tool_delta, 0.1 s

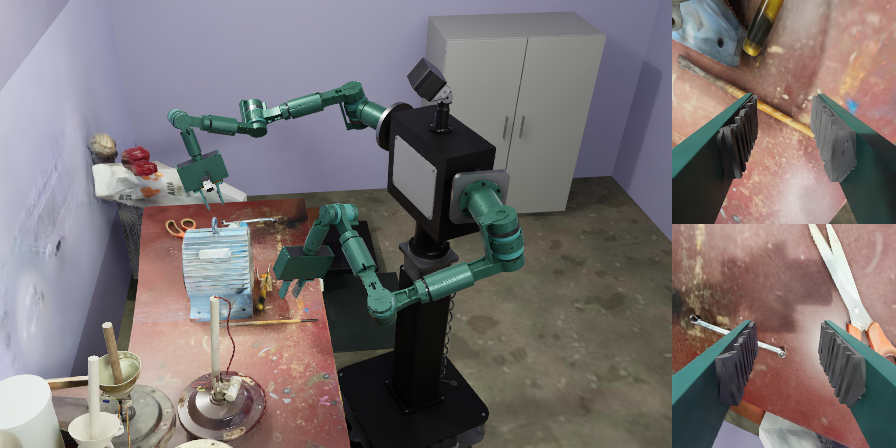R -409 1172 1840, 25 96 -9, -91 20 -37, 43. L -135 1219 1430, -38 93 2, 82 32 47, 36. Base. Head -19 52. Camera 1306, 0 56 83, 100 0 0

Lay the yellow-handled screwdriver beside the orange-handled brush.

R500500500500500500499 L507493498498500516499 B500500500 E501499
